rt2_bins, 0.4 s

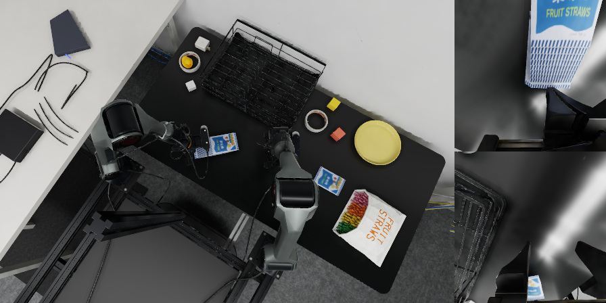R 318 -139 62, 1 -1 -100, -89 -45 0, 84. L 191 140 18, 5 -6 -100, -79 -61 0, 0. Camera 54 -104 1081, 18 11 -98, 48 -88 0

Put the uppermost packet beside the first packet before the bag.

0 132 175 128 128 129 150 41 128 128 128 128 128 128 255
